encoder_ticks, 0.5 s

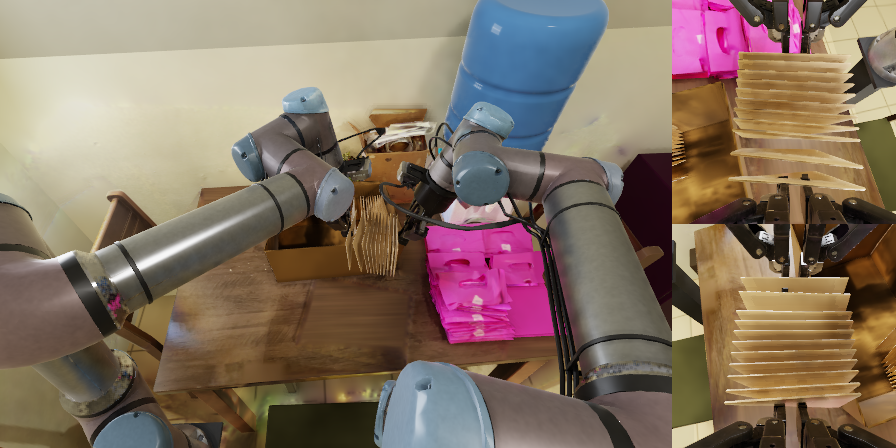R joints 73 -104 111 -86 -71 86, 386 -195 269, -7 36 -93, 96 -21 -16, 11. L joints 43 -82 92 -103 -109 -126, 414 -69 266, -21 -24 -95, -97 21 16, 12. Camera -92 -43 897, 64 0 -77, -3 -100 -2
2882,864,3307,1071,1246,3030,11,2535,1120,3097,874,808,614,12

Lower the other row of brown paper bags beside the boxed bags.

3003,1134,3039,1086,1236,2969,11,2655,1186,3020,855,799,550,12
